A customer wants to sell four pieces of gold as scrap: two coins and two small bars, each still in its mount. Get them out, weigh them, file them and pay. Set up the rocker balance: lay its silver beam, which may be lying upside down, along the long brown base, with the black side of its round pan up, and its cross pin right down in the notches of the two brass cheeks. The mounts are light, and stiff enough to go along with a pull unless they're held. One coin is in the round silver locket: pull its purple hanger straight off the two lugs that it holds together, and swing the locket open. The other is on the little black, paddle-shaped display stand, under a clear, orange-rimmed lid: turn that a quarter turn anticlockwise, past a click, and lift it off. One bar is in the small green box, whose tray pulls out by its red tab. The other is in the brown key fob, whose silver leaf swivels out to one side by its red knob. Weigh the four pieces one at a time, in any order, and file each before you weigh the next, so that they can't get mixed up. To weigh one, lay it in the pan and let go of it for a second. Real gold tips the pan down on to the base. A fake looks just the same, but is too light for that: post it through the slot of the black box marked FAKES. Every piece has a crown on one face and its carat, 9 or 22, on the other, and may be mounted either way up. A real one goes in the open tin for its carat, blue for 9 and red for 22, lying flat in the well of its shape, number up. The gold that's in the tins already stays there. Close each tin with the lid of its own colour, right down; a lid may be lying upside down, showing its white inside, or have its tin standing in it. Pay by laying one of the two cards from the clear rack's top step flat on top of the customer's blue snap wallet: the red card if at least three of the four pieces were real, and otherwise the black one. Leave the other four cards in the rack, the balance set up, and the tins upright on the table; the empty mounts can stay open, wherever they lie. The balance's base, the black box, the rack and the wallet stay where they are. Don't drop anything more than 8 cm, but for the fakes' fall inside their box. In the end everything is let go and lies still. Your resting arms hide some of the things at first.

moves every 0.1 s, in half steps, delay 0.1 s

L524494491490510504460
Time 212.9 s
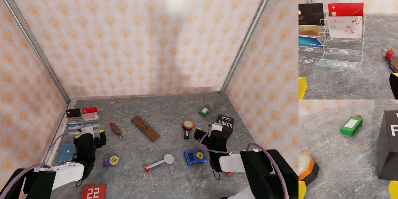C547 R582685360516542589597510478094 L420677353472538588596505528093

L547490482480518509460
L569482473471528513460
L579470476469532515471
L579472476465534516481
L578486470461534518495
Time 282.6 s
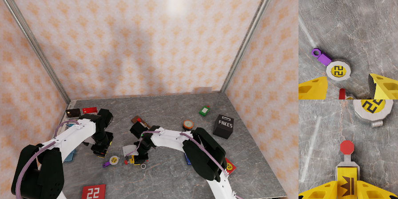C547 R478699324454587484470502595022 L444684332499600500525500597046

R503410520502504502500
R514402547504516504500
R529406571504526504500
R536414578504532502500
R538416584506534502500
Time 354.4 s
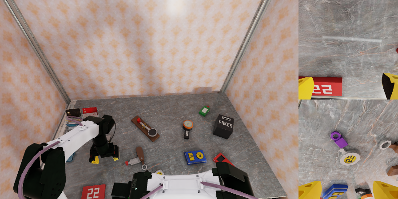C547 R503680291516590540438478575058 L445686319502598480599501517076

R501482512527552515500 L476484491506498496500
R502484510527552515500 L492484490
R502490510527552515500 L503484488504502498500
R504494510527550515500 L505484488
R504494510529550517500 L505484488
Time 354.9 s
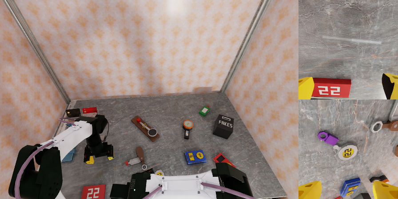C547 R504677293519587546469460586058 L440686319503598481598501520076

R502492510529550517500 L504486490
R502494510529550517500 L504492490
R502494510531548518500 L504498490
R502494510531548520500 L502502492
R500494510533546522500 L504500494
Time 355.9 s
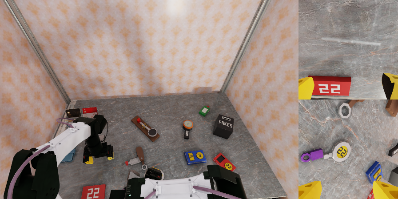C547 R505678295524579557534438571058 L440684318503599484598500519076

R503496514535542524500
R503500512535542524500
R505502512535540524500
R507504514535540524500
R509508514537540524500
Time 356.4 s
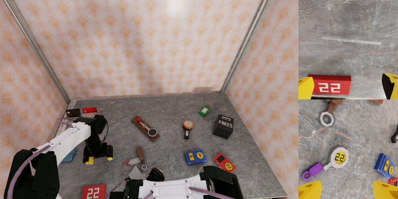C547 R504678297524574562562439549058 L440684318503598483598500520076

R511512515537538524500
R511518515537538524500
R509520514537536526500
R505520516537536530500
R503522516537534532500
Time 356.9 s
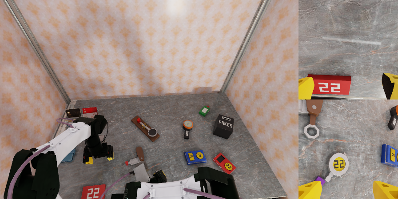C547 R506680299528568568581446521058 L440684318503598483598500520076

R501524516539534532500
R501528516538532534500
R501532516538532534500
R501532516538530536500
R499534516538530536500
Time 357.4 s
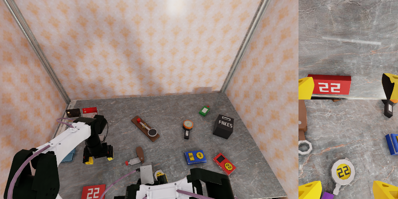C547 R507685301529563572593464494058 L440684318503598483598500520076

R499534514536526534500
R499534514535524532500
R499528512531518526500
R500524510527514521500
R500520510525512517500
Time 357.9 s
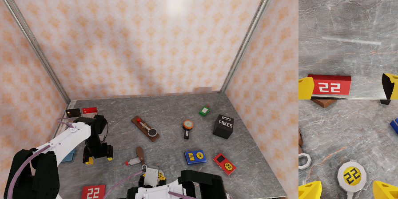C547 R507691303528558576596486475058 L440684318503598483598500520076

R502520510523510515500
R502522508523508513500
R504520508522508509500
R502514506518504503500
R502508504514500499500
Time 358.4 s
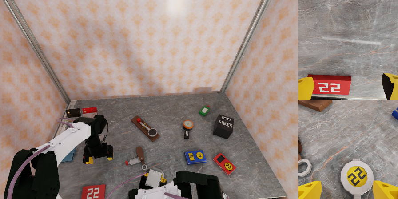C547 R507694304528555578594500467058 L440684318503598483598500520076

R504504504512498495500
R504504504510498492500
R506504504510496492500
R504504502508496492500
R504500500506498494500
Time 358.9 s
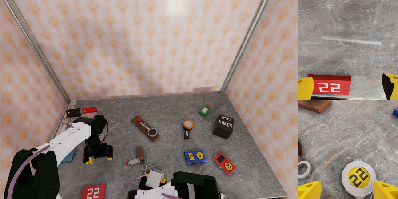C547 R507695304528552581594501467058 L440684318503598483598500520076

hold
hold
R502498500
hold
R504498498
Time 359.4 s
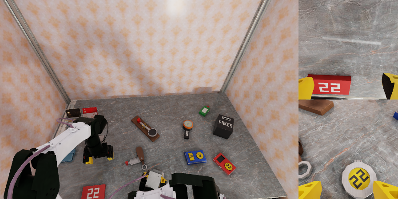C547 R507695304527551582595500468058 L440684318503598483598500520076

hold
hold
hold
hold
hold
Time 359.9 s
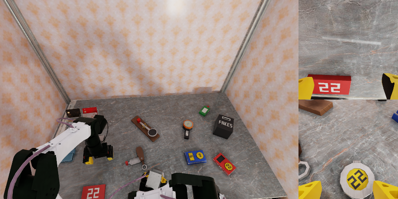C547 R507695304528550582595499468058 L440684318503598483598500520076

hold
R508506500500504502500
R516512501498506502500
R516514499498506502500
R516516501498508504500
R514518505498510506500
R512518505498510508500
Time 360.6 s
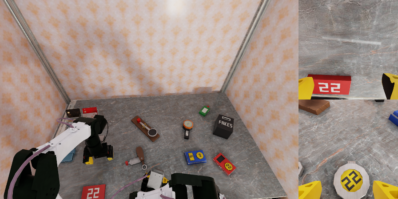C547 R510696304530550582595496468058 L440684318503598483598500520076

R510520508500508508500
R507520512500508510500
R505518512500508510500
R505518514500508510500
R505518516500508508500
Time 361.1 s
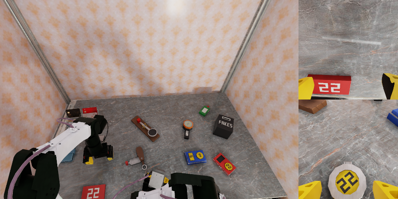C547 R511697305530550581594496467058 L440684318503598483598500520076

R505518514498506508500
R503516512498506506500
R502514508498504506500
R500512508498504506500
R500512508498504506500
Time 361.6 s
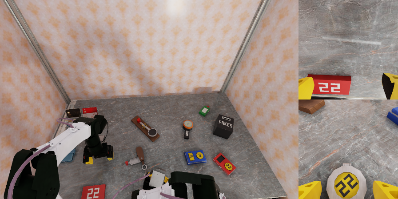C547 R512697305531550581594497466058 L440684318503598483598500520076

R502512508498504504500
R502510506
R502508502
R502508500
R502506498
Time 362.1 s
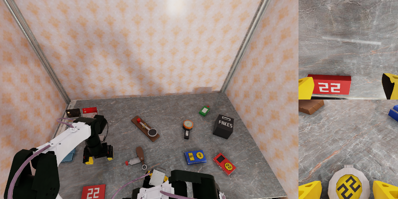C547 R511698307531551581593500464058 L440684318503598483598500520076

R502504498
hold
hold
hold
hold
R500498500500498498482
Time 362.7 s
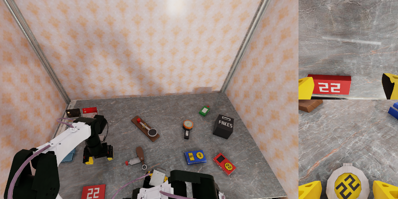C547 R512699306531551580593500464058 L440684318503598483598500520076

R500498500500498498482
R500498500500498498490
R500498500500498500493
R500498500500500500493
R500498500500500500493
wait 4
R500494502486500505490
R502488502471502511490
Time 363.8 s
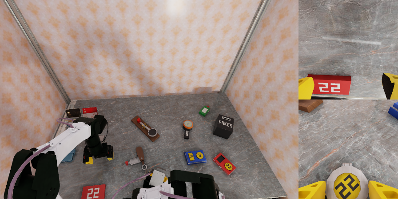C547 R512699306531551580593499465047 L440684318503598483598500520076

R502484502457502516490
R496482500449502522490
R488482499447498525490
R484484497447496525490
R484486497447494525490
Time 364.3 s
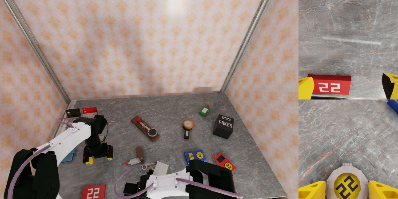C547 R514697308529574561592496461047 L440684318503598483598500520076

R482488497449494528490
R480486497449494528490
R480486497449494530490
R478486495449494530490
R476484495446494531490
